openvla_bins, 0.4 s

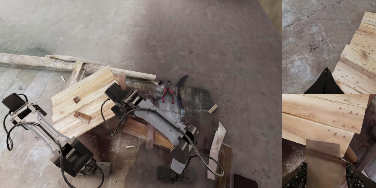R -97 75 832, -23 18 96, 74 -61 29, 50. L -522 119 807, -44 19 88, 62 -64 45, 0. Camera 977, 2 -55 -83

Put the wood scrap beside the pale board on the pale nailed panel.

91 123 137 129 128 124 25 128 128 128 128 128 128 0
